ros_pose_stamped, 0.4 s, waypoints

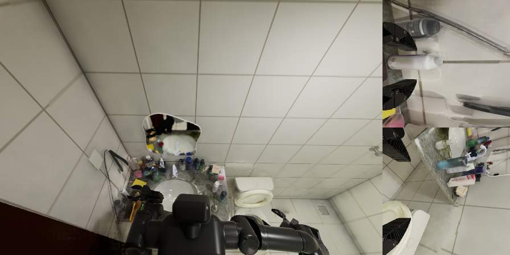R 173 -529 123, 70 56 -44, 62 -78 0, 105. L 315 470 116, 19 96 -21, 98 -20 0, 59. Camera -99 9 1309, 68 0 -73, 1 -100 1
right_pose: {position: {x: 0.1730, y: -0.5292, z: 0.1235}, orientation: {x: -0.801, y: -0.280, z: -0.500, w: 0.173}}
right_gripper: {position: 0.1052}
left_pose: {position: {x: 0.3155, y: 0.4703, z: 0.1156}, orientation: {x: -0.602, y: -0.491, z: -0.486, w: 0.399}}
left_gripper: {position: 0.0590}

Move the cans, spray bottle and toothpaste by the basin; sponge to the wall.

right_pose: {position: {x: 0.1736, y: -0.5286, z: 0.1235}, orientation: {x: -0.801, y: -0.280, z: -0.500, w: 0.173}}
left_pose: {position: {x: 0.3199, y: 0.5062, z: 0.1057}, orientation: {x: -0.569, y: -0.532, z: -0.461, w: 0.426}}
left_gripper: {position: 0.0596}
